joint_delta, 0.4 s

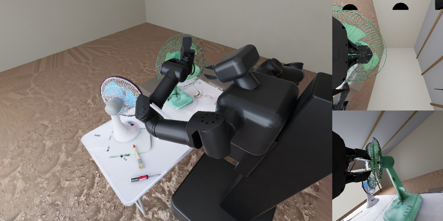R joints 59 -54 -37 -96 -167 54 22, 368 -399 322, 83 53 17, -11 46 -88, 39. L joints -70 10 -63 -107 77 33 41, 479 -272 503, 65 -75 -14, -75 -66 2, 0. Camera -74 558 945, 46 -53 -71, -76 -65 0

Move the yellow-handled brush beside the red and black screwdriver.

R496495504497498491500501
